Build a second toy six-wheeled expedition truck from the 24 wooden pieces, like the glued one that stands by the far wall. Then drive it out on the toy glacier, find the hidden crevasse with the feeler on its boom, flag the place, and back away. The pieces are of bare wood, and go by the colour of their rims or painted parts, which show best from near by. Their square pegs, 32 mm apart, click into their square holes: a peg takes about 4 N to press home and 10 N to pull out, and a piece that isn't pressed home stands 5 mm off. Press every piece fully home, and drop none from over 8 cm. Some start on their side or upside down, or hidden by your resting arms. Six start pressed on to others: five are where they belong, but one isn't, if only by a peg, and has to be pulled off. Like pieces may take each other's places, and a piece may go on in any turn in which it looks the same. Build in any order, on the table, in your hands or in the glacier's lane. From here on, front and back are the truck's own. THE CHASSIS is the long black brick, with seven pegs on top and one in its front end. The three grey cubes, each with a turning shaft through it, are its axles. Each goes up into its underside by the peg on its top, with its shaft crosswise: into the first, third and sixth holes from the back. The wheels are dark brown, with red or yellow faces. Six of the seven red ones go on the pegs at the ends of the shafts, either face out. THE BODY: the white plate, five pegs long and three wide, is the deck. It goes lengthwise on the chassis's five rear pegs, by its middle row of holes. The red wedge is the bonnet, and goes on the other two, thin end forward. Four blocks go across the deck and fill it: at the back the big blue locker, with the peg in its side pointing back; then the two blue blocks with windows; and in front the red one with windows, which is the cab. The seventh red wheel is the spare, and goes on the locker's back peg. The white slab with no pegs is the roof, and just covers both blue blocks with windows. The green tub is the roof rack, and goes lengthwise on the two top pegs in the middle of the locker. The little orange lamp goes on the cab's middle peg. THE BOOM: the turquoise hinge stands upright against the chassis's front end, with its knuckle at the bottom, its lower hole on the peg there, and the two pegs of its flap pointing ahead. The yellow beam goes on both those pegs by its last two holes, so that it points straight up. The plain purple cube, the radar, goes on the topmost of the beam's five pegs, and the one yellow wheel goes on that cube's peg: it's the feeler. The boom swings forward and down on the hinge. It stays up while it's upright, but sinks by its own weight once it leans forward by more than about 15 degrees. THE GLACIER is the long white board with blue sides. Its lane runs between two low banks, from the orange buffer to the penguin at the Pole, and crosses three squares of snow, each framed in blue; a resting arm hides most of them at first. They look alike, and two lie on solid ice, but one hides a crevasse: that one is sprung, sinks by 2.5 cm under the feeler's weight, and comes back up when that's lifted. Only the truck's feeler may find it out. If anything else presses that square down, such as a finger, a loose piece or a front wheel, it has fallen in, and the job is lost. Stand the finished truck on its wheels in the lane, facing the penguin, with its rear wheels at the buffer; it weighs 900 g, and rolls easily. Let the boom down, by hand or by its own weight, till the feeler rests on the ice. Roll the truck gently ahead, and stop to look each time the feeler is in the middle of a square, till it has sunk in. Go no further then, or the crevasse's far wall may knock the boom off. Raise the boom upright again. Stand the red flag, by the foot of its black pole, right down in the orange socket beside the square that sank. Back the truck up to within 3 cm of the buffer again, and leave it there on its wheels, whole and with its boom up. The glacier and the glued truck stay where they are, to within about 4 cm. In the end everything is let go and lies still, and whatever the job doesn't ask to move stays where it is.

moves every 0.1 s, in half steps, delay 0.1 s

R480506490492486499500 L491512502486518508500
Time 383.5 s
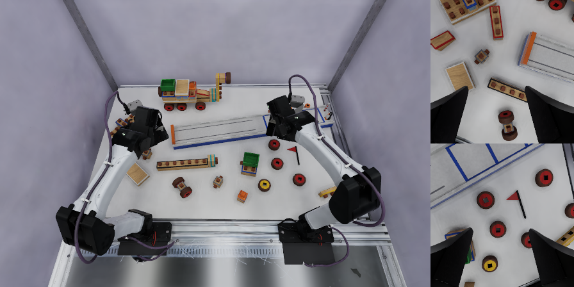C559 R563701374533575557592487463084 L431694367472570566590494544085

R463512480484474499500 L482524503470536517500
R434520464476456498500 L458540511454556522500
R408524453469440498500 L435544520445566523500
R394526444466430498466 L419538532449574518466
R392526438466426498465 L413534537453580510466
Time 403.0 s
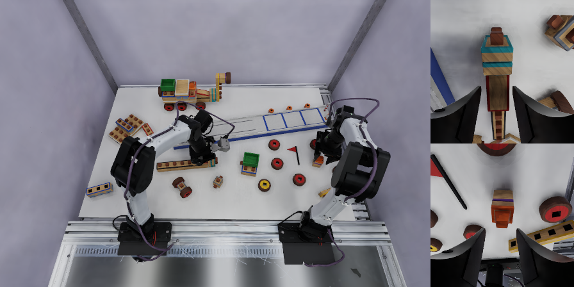C559 R603728360501599511596502472045 L477732361528596498509495401046

R413464544498520504524 L510426460475450521510
R380486549494522505524 L524450448467430529510
R357514546492524503517 L537484435461414539507
R350532539491524502500 L544508428459406545500
R360546526494522499500 L545522427466402548500
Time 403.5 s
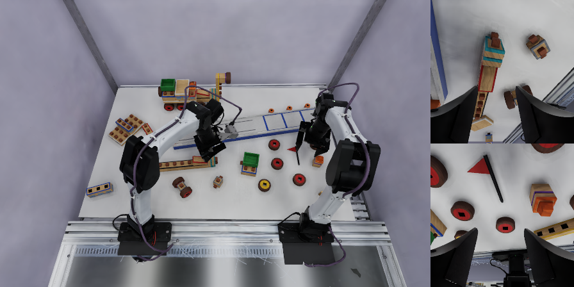C559 R583723365499600506594503467069 L485719359519598495539488409056

R371554518496520498500 L548524430474402549500
R409558505498514497500 L547534435483410545500
R440564492498508497500 L546542441489416543500
R472550496502506496500 L526546444492440536500
R489532508505506496500 L509546448493462528500
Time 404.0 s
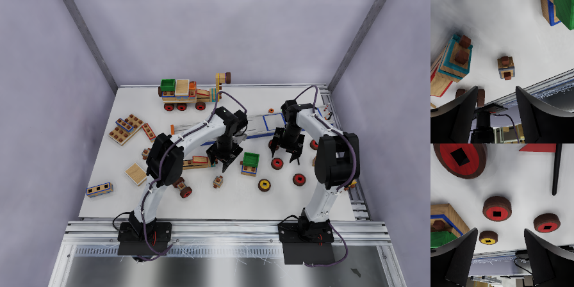C559 R563732362499600497593500464069 L498727349500599488580492440056

R494516522509504496500 L493530463496480518500
R496510525510502497500 L485516476497488512500
R497510522509502496500 L483512487497494510500
R497510522508502497500 L486508491499496508500
R496510518508502497500 L486508491498498507500
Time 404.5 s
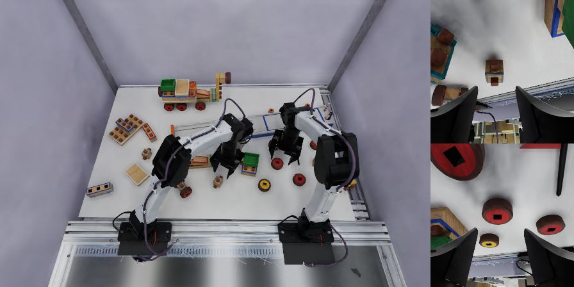C559 R562733362500600498593499462069 L500730344495599485586497450056

R500508513 L486508491498498507500
R500502507 L486506491499500506500
L490504493
L496500498
R501500494 L501494502
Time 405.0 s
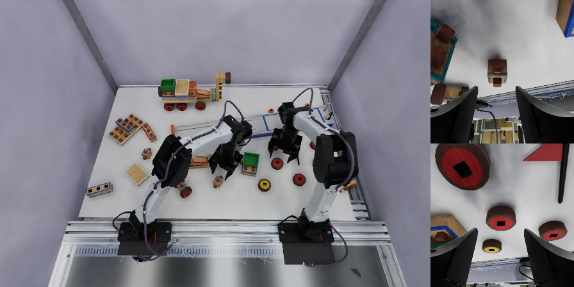C559 R562735365501600501592499462069 L498732343491598484587500451056

R499500496 L504492502
L503492500
L503494500
L503494500
L503494500
L501494502
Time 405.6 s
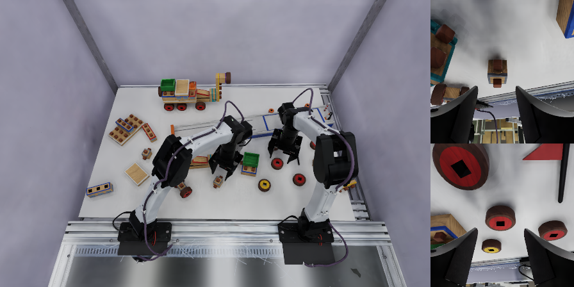C559 R562735364501600500592499462069 L498732343491598485587500450056

L500494500
L500494500
L500494500
L500496500
hold
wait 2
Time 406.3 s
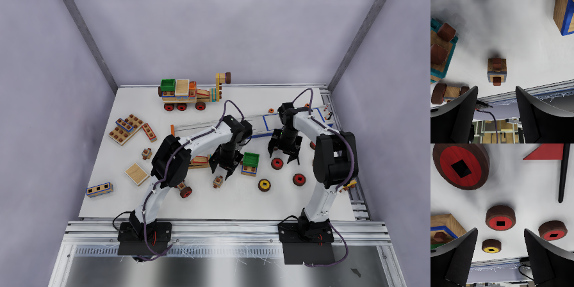C559 R562735364501600500592499462069 L498731343492599485587500450056

R496514495 L494512492
R493528490498498501500 L490520487
R492538489 L488526484
R493530498 L496516491
R495524506 L502516496
R494522509505500504500 L505516496
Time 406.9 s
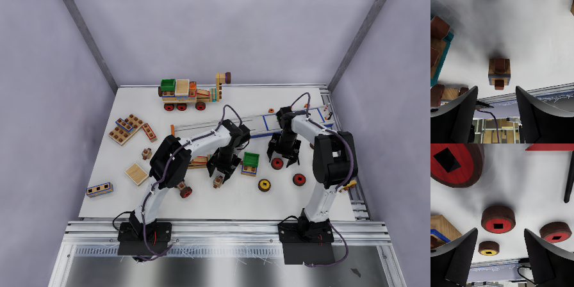C559 R561738361502600498593498463069 L496735341490598484587500450056

R495524506 L501518494
R494524502 L501518494
R494520505 L502514496
R493514508 L502514496
R493512508 L501514494
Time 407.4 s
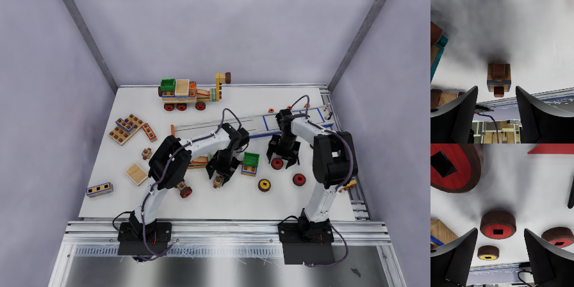C559 R561741361501600499593498463069 L495738339491598484586500450056

R495510506 L501512494
R495510506 L503508498
R495510504 L506502501
R495508504501502502491 L506500501500498497488
R496508501498502501491 L504500499500498500488
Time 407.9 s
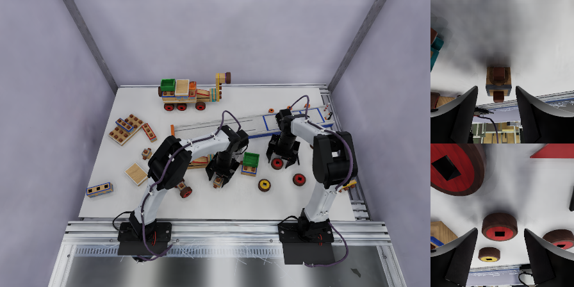C559 R561742362501600500593499463068 L495740339491598485586500450054

R497504500498500501494 L503500500500498500491
hold
hold
R500496503
R500496503502500499460 L503500500500500500460
